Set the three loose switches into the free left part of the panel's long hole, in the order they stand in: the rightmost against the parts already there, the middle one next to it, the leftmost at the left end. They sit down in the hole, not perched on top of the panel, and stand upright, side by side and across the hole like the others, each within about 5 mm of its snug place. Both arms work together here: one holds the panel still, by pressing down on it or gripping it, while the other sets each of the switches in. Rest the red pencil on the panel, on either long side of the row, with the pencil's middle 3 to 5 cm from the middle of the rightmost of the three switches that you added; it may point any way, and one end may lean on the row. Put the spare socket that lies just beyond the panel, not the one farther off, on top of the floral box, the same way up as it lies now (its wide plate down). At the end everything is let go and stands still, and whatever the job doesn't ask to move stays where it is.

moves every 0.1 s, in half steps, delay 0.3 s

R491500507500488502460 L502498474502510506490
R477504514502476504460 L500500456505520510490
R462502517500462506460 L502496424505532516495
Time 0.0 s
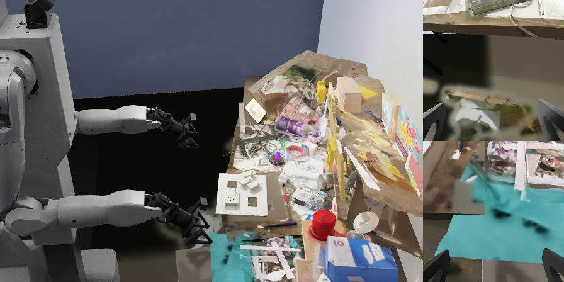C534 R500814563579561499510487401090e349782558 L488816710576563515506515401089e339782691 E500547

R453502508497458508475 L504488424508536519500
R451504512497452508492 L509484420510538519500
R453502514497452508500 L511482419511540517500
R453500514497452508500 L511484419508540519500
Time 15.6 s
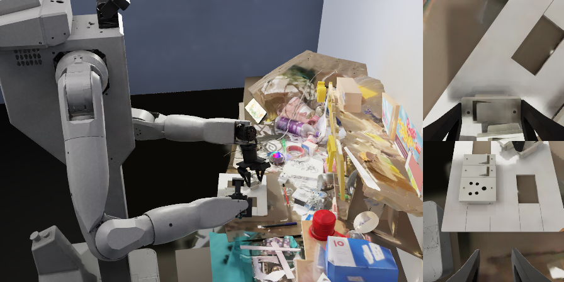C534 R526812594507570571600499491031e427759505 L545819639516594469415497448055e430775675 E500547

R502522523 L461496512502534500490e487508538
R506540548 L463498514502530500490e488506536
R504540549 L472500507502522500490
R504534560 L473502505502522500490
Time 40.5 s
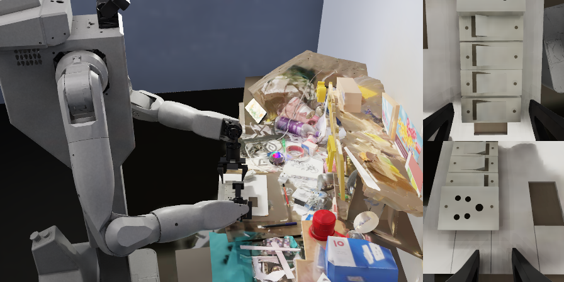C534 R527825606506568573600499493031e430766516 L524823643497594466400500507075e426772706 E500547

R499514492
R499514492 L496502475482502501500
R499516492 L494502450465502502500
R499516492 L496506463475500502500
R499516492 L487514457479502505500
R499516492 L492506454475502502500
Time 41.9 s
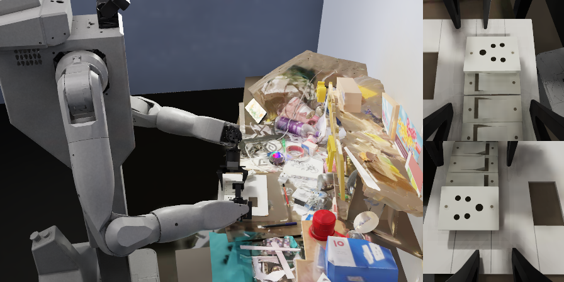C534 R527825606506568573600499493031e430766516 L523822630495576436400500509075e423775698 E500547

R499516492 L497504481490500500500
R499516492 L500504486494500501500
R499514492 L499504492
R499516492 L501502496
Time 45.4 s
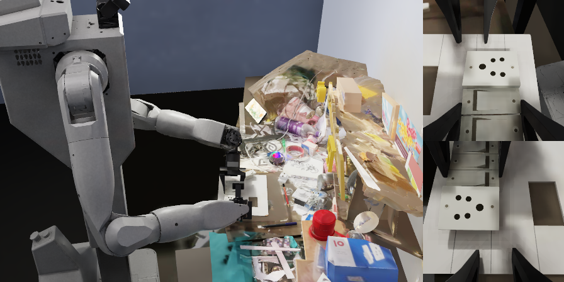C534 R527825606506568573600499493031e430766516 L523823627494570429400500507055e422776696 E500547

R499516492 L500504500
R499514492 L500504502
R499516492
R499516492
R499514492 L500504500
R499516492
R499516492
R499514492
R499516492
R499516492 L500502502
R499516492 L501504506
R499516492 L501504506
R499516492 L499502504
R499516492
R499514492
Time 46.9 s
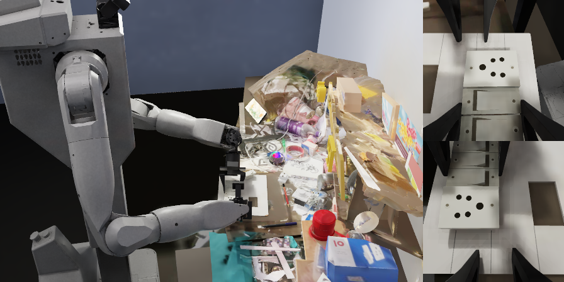C534 R527825606506568573600499493031e430766516 L523823628495570429400500507055e422776696 E500547

R499516492 L500504502
R499516492 L500504502
R499516492
R499514492
R499516492
R499516492
R499514492
R499514492
R499516492
R499516492
R499514492
R499514492
R499516492
R499516492
R499516492
R499516492
R499514492
R499516492
R499516492
R499514492
R499516492
R499514492 L500504500500500500514
R499516492 L500504500500500500510
R499516492 L500504500500500500506
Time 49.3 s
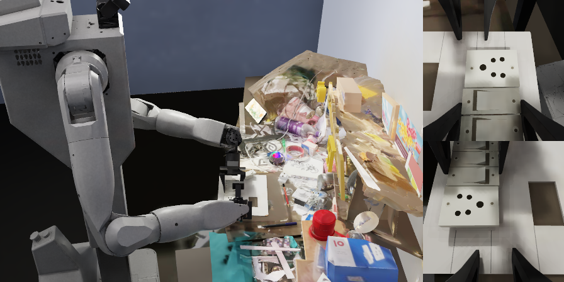C534 R527825606506568573600499493031e430766516 L523823628495570429400500507057e421776697 E500547

R499514492
R499514492
R499516492
R499516492 L506470499
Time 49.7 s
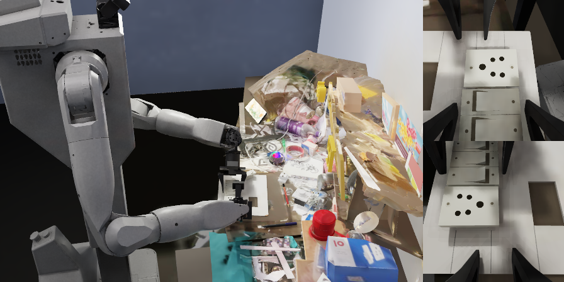C534 R527825606506568573600499493031e430766516 L522823628495570429400500507065e422776697 E500547

R499516492 L513436498
R499514492 L522442524506488499500
R499516492 L532460550512474500500
R499516492 L533488569516468503500
R499516492 L531502570516470503500
R499514492 L530508562514470502500
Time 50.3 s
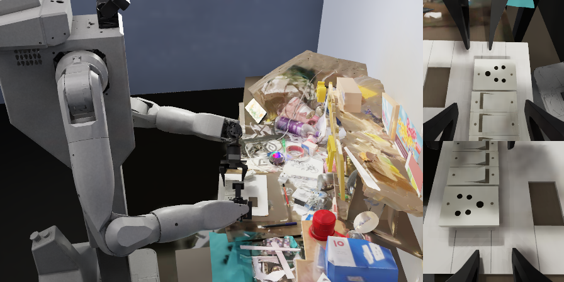C534 R527825606506568573600499493031e430766516 L526812632500573431400499499065e422775699 E500547

R499516492 L530508560514470502500
R499516492 L520502536508482501500
R499514492 L519502532508486501500
R499516492 L521504534510482502500
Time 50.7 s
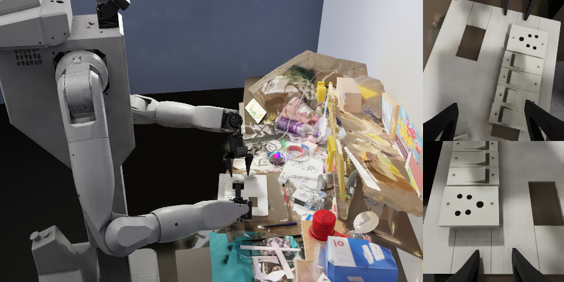C534 R527825606506568573600499493031e430766516 L533813646513580441403498476065e421774703 E500547

R499516492 L522506536510480502500
R499516492 L514502523506488501500
R499516492 L511506516504492501500
R499516492 L513508516504490501500
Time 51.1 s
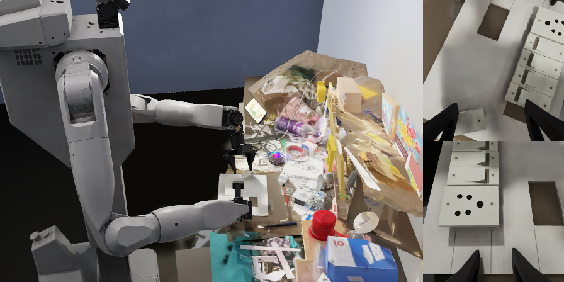C534 R527825606506568573600499493031e430766516 L536814652517583447406498466065e421774703 E500547

R499516492 L513508518504490501500
R499514492 L511508516504492501500
R499516492 L510510512504492501500
R499516492 L510508512504492501500
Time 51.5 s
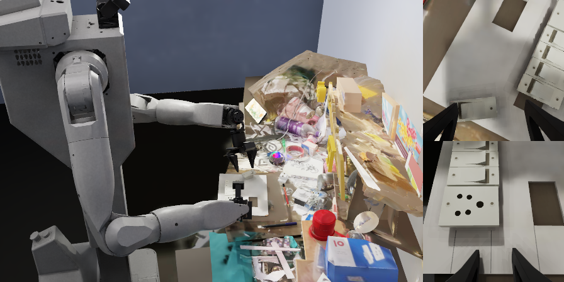C534 R527825606506568573600499493031e430766516 L538814656520584451408499460065e421774704 E500547

R499516492 L510506512504492501500
R499516492 L510508512504494501500
R499516492 L507506505
R499516492 L506502503
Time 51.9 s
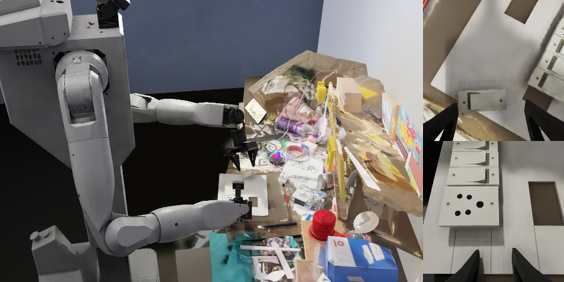C534 R527825606506568573600499493031e430766516 L539816658522586454410500456065e421774704 E500547

R499514492
R499514492
R499516492
R499516492
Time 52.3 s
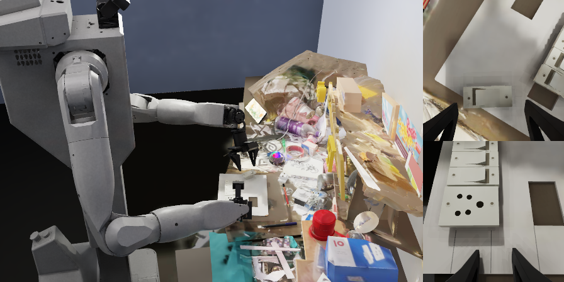C534 R527825606506568573600499493031e430766516 L540816659523586455411500455065e421774704 E500547

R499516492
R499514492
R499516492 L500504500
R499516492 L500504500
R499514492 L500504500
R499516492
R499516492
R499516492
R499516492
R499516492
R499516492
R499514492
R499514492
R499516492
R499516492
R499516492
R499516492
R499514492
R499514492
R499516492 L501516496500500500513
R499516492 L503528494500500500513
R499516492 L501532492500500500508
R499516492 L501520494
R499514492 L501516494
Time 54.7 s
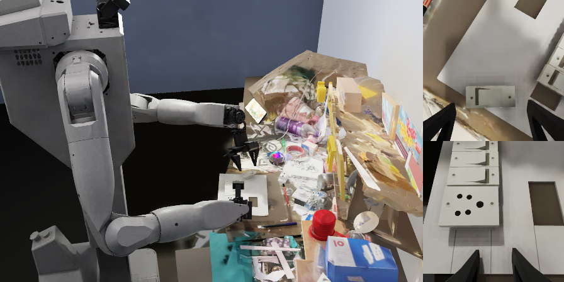C534 R527825606506568573600499493031e430766516 L541819659523587456411500454077e422774703 E500547

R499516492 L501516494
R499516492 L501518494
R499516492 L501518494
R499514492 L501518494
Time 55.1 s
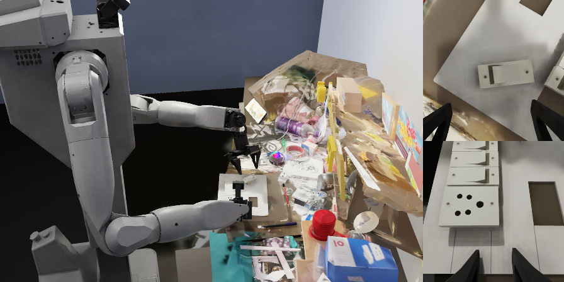C534 R527825606506568573600499493031e430766516 L542821659523587456411500453077e422774701 E500547

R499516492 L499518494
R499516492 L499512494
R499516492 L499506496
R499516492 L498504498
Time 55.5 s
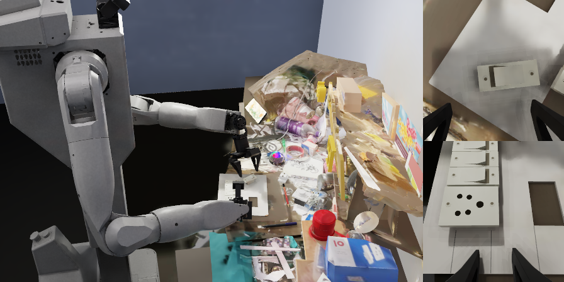C534 R527825606506568573600499493031e430766516 L542824658523587456412500453077e422774700 E500547

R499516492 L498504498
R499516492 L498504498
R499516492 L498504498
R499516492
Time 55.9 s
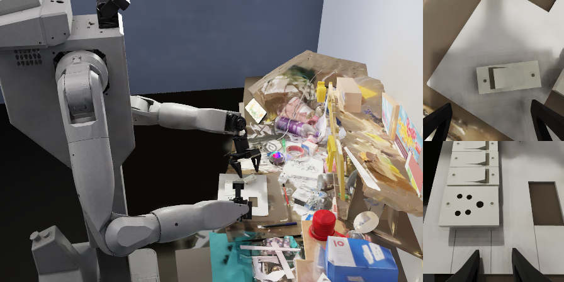C534 R527825606506568573600499493031e430766516 L542824658523586456411500454077e422775700 E500547

R499516492
R499516492 L502478500500500500496
R499514492 L504452499
R499516492 L502456486500494500500
R499516492 L506470479500488498500
R499516492 L500490478500488500500
R499516492 L494498475498490502500
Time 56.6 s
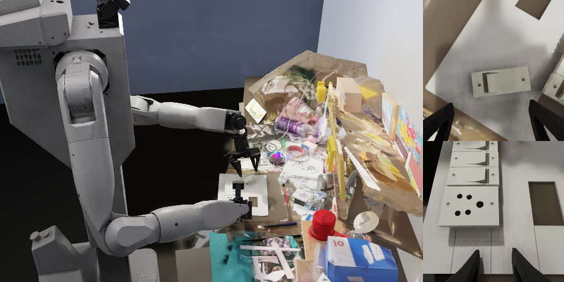C534 R527825606506568573600499493031e430766516 L542818656523586455412499453073e422775700 E500547

R499516492 L494500479498492502500e489514468
R499516492 L498504486e491512468
R499514492 L500508486
R499516492 L498514486498498500500
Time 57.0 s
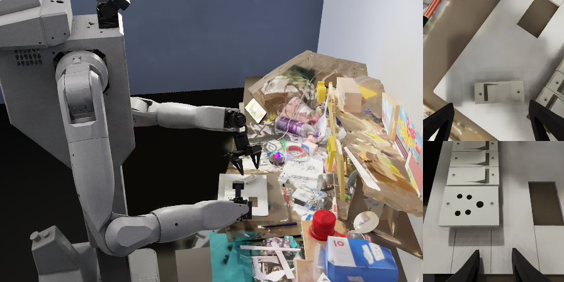C534 R527825606506568573600499493031e430766516 L542817653527587458415500447073e422775697 E500547

R499516492 L500514490500496500500
R499514492 L497516493
R499516492 L498510498e495508479
R499516492 L500504500e497506483
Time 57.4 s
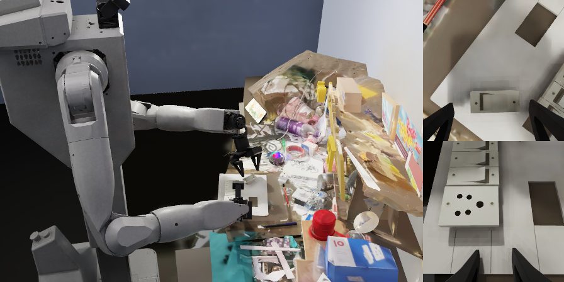C534 R527825606506568573600499493031e430766516 L542817650528586458416500446073e421777692 E500547

R499516492 L499504496
R499516492 L497504495
R499514492 L498504498
R499514492 L498504500
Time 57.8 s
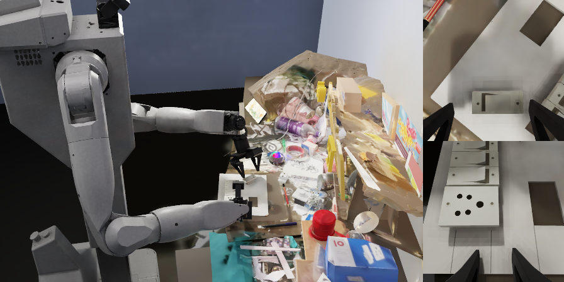C534 R527825606506568573600499493031e430766516 L543818651529586459417501444073e421777691 E500547

R499516492 L498504502
R499516492 L498504500
R499516492 L500504500
R499514492
R499516492
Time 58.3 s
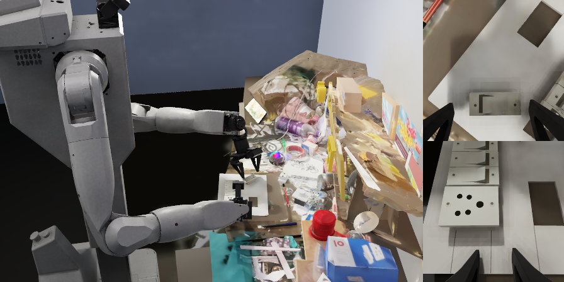C534 R527825606506568573600499493031e430766516 L543818650528586458417501445073e420777690 E500547

R499516492 L500510498
R499514492 L500516498
R499516492 L500520498
R499516492 L503518496
R499516492 L502520498e496508475
R499514492 L502518498e497508473
R499516492 L499514492
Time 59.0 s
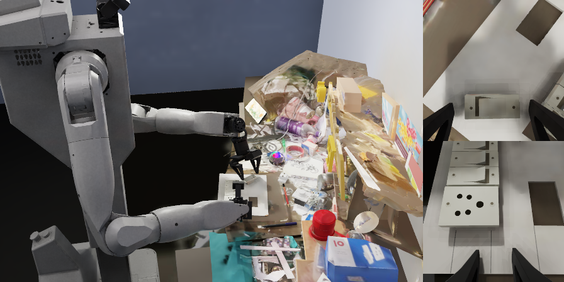C534 R527825606506568573600499493031e430766516 L543821650528587458417500445073e420777688 E500547

R499516492 L495510491
R499516492 L498506498
R499514492 L500504500
R499514492
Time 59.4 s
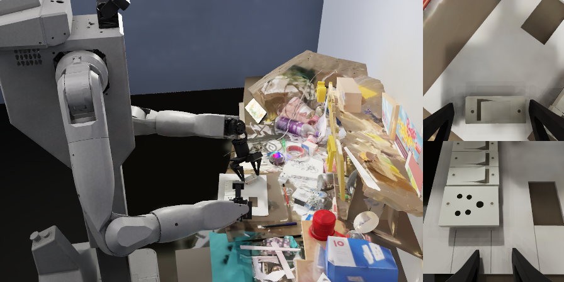C534 R527825606506568573600499493031e430766516 L543823650528587459417500444073e420778686 E500547

R499516492 L500504500
R499516492
R499514492 L500504500
R499516492
R499516492
R499514492
R499514492
R499516492 L500502500500498500471
R499516492 L500502500500500500471
R499516492 L500502500498500500483
R499516492 L500504500500500500489
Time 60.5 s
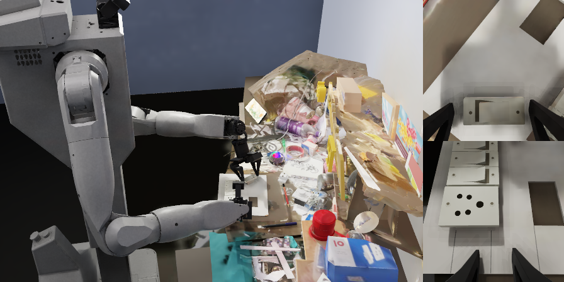C534 R527825606506568573600499493031e430766516 L543823650528587458417500445058e420778686 E500547

R499516492 L500504500500500500489
R499514492 L502502500500500500489
R499516492 L500470500
R499516492 L500440500
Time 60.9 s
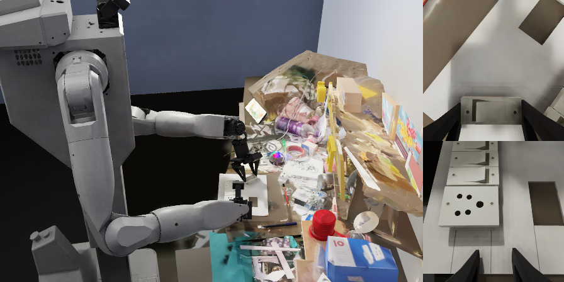C534 R527825606506568573600499493031e430766516 L543823650528586458417500445055e420778686 E500547

R499516492 L491444505500514498490
R499516492 L487464514501530496490
R499514492 L481484525502536498490
R499514492 L479492529504534501490e510492546
R499516492 L480494525502536498490e511490542
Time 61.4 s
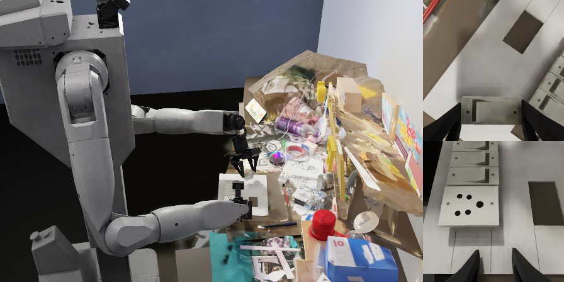C534 R527825606506568573600499493031e430766516 L539814648522586453410499457055e421777691 E500547

R499516492 L478498523500536498490
R499516492 L474502520500536500490
R499516492 L474506522502536500490
R499514492 L475508518502536498490
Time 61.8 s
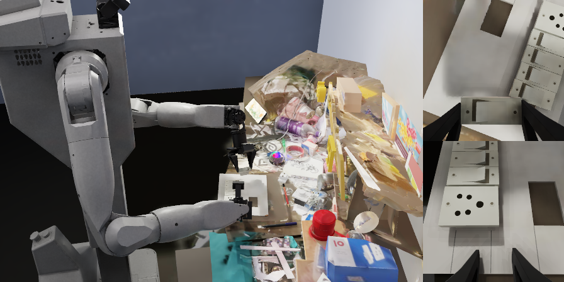C534 R527825606506568573600499493031e430766516 L535812650511586449402500478055e422775698 E500547

R499516492 L474508512502536498490e515480553
R499516492 L481516505502520500490e511484544
R499514492 L494522513504506501490
R499516492 L504520513
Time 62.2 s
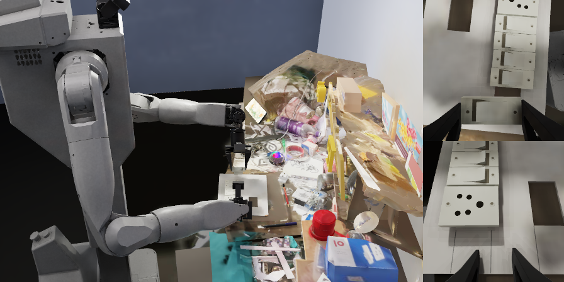C534 R527825606506568573600499493031e430766516 L527814651497586448400500506055e424772705 E500547

R499516492 L500514502
R499516492 L498512500e499498516
R499516492 L496514499e501496520
R499516492 L494518501
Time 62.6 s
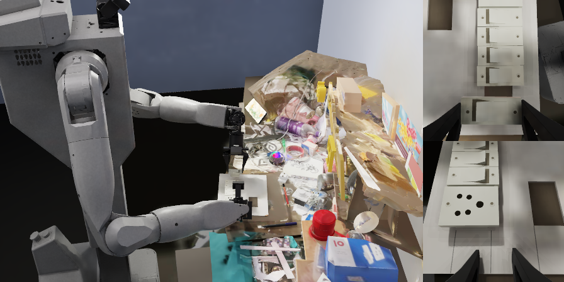C534 R527825606506568573600499493031e430766516 L527817652496586449400500507055e425771709 E500547

R499516492 L502516511
R499514492 L501514506
R499514492 L502510502
R499516492 L502506502
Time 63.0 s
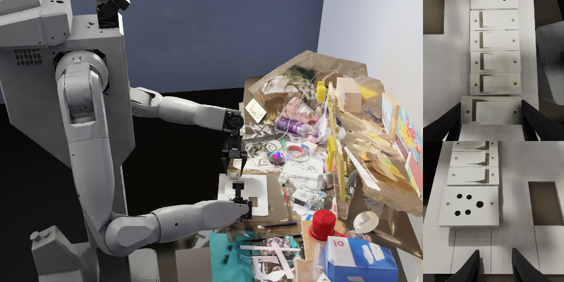C534 R527825606506568573600499493031e430766516 L526819651495586449400499508055e424771710 E500547

R499516492 L502502502
R499516492 L502502502
R499516492 L502502502
R499516492 L502502502
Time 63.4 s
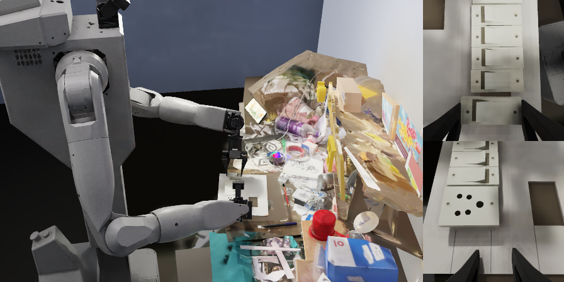C534 R527825606506568573600499493031e430766516 L526820652496586449400499507055e424771710 E500547

R499514492
R499516492
R499516492
R499514492
R499516492
R499516492 L500504502
R499514492 L500504502
R499516492
R499516492
R499516492
R499516492
R499514492
R499514492
R499516492
R499516492
R499516492
R499516492
R499516492
R499514492
R499516492 L496508497
R499516492 L494514497500498500490
R499514492 L492516497
R499514492 L489518496
R499516492 L492514497
R499516492 L497510495
R499516492 L499506494
R499514492 L499510494e501500508
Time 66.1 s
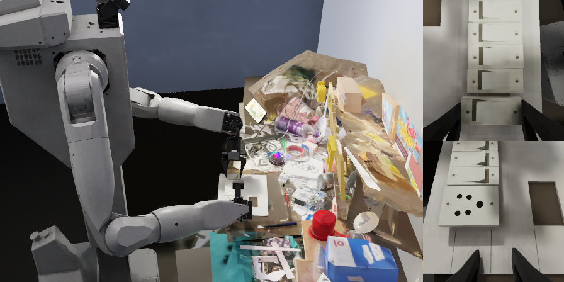C534 R527825606506568573600499493031e430766516 L525822651497586449400500506055e423771710 E500547

R499514492 L497514493e501500508
R499516492 L496510499
R499516492 L500506502
R499516492 L500506502
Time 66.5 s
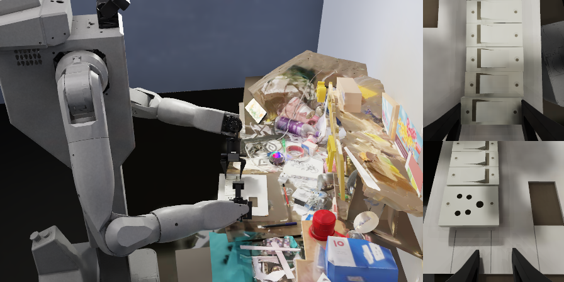C534 R527825606506568573600499493031e430766516 L524824650497586449400500507055e423771710 E500547

R499516492 L500506502
R499514492 L500504502
R499514492 L500504500
R499516492 L500504500
R499516492 L500504502
R499516492 L500504500
R499516492 L500504500
R499514492 L500504500
R499516492 L498504500
R499516492 L498504500
R499516492 L500504500
R499514492
R499514492
R499516492 L498504500
R499516492 L498504500
R499516492
R499514492 L500502500500498500514
R499514492 L500502500500498500511
R499516492 L500502500500498500508
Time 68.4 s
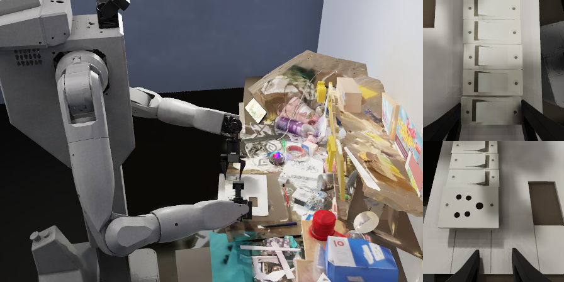C534 R527825606506568573600499493031e430766516 L524824650496586449400500506055e423771711 E500547

R499516492
R499514492
R499516492
R499516492 L506474499
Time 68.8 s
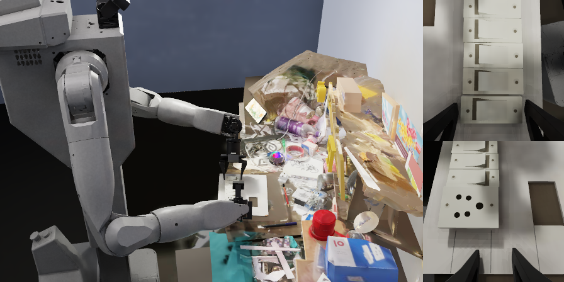C534 R527825606506568573600499493031e430766516 L524824651497586450400499505065e423771711 E500547

R499516492 L511444498
R499516492 L512448500
R501496504 L534460504497486495500
R501480516 L546472506495470495500
R496470522 L554482503495464495500e504506487
R493460527 L547496496494466499500e506510477
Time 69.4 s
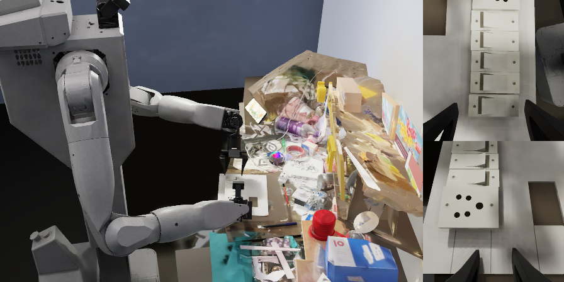C534 R527825606506570571600500492031e430766516 L529814652501586449400501498065e424770711 E500547

R489458529 L552498491492466499500
R489462527 L560498494492462497500
R485470530 L558502496492464497500
R482476535 L552506493492466499500
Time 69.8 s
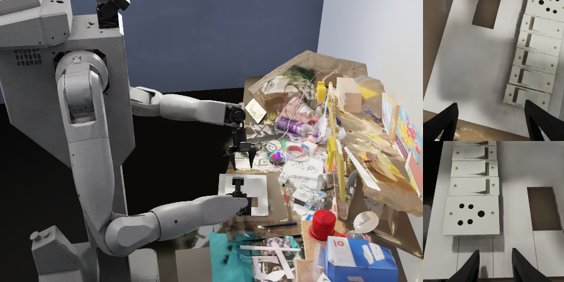C534 R527821609507571570600500491031e430766516 L539812654515585449403503476065e425771709 E500547

R481484539 L552506493492464499500
R480490543 L554504491492464499500
R480494545 L555502489492464499500
R480496545 L555504489492464499500
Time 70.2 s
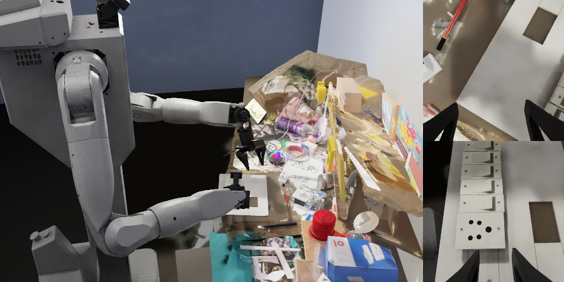C534 R525817612507572569600499490031e430766516 L551812655531582452413504451065e427773700 E500547

R486504536 L555502489492464499500
R491512527 L555502489492466499500
R495506519 L533502485492480499500
R498502514 L529502485494482499500
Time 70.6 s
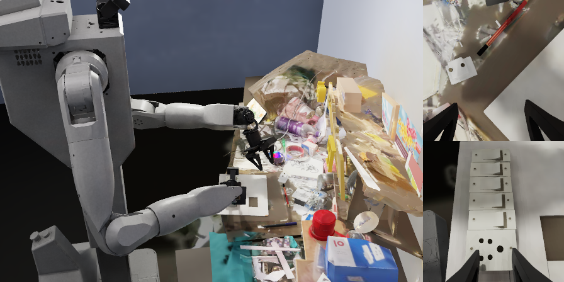C534 R522818618507572570600499491031e429768519 L563812657545580460429504429065e430774689 E500547

R498500512 L534504492494480499500
R498502512 L536506500496478499500
R498500512 L520502487496488499500
R498502510 L517500485496490499500
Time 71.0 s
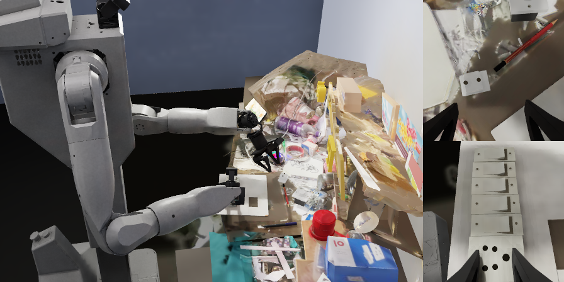C534 R522820619507571570600499491031e429768520 L570814658553578466444502417065e433773679 E500547

R498504510 L517504493496490499500
R496504510 L519508497496488499500
R497506508 L517506495496490497500
R497508508 L516504491496492497500
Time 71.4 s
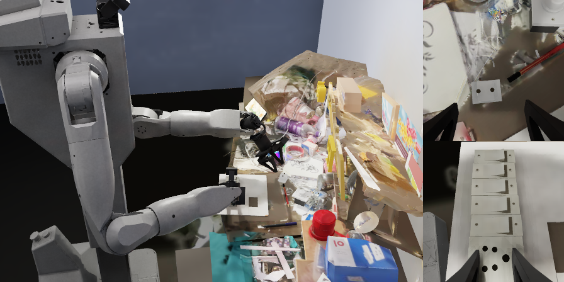C534 R522820620507571570600499491031e429769520 L574814657556577469451501413065e435773673 E500547

R497508508 L516504489496492499500
R495510507 L515504493496490499500
R495510505 L512500492
R495508505 L506498489e504502503
